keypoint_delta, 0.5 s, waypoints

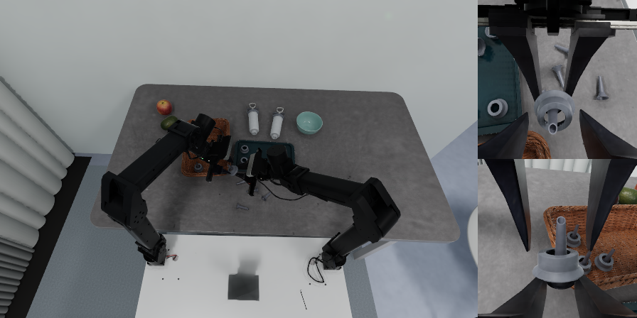R -1 799 457, -86 43 26, 22 -15 96, 21. L -29 770 456, 61 79 -2, -20 13 -97, 40. Camera 953, 1 84 54, 100 -1 0

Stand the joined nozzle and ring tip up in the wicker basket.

R500500500505497520495503480 L479512505539463493538462484
